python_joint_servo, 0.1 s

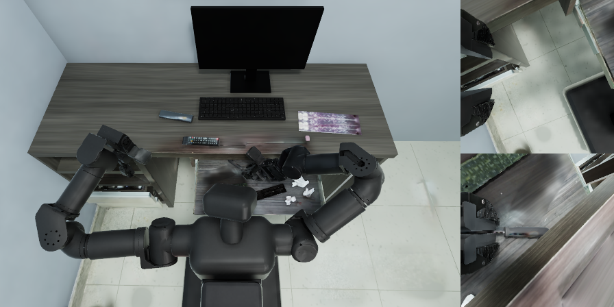R joints 38 -134 -30 -138 -113 15 -16, 373 -72 16, 35 47 -81, 81 -59 0, 5. L joints 134 82 158 -122 14 4 -104, 320 408 173, 0 0 -100, -91 42 0, 44. Camera -148 3 1159, 48 0 -88, 0 -100 0
right.servo_j([0.659, -2.334, -0.526, -2.407, -1.976, 0.266, -0.277])
right.gripper.move(0.005)
left.servo_j([2.337, 1.428, 2.756, -2.126, 0.247, 0.077, -1.809])
left.gripper.move(0.044)

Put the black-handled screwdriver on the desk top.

right.servo_j([0.660, -2.336, -0.526, -2.410, -1.975, 0.263, -0.282])
right.gripper.move(0.000)
left.gripper.move(0.045)
